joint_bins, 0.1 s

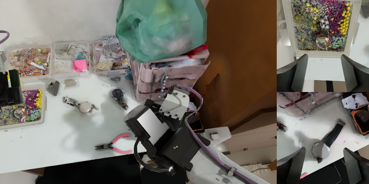R joints 38 67 40 -35 43 55, 252 -155 105, 68 -34 -65, -46 -89 -3, 76. L joints 11 103 79 -44 3 6, 378 295 97, 37 1 -93, 7 -100 1, 67. Camera 72 -11 673, 46 -14 -88, -16 -98 8

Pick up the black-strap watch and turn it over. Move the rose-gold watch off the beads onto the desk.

132 132 126 130 131 133 220 128 131 128 130 129 129 193
